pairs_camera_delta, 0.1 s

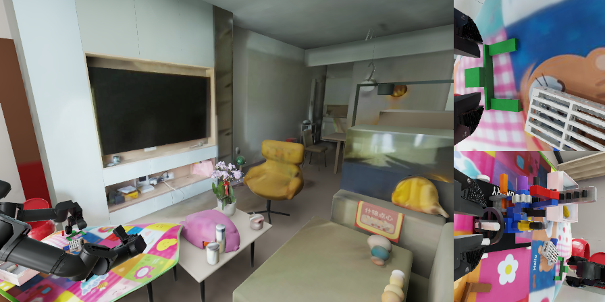R -713 618 1252, -84 42 34, 26 -22 94, 25. L -1137 599 1574, -37 79 48, -57 22 -79, 47. Camera 1021, 0 -97 -24

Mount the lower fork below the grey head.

R: position x=+0 y=+0 z=+0 | L: position x=-8 y=-3 z=+5 rotation rx=+0.4 ry=-1.6 rz=+0.6 grip=+1
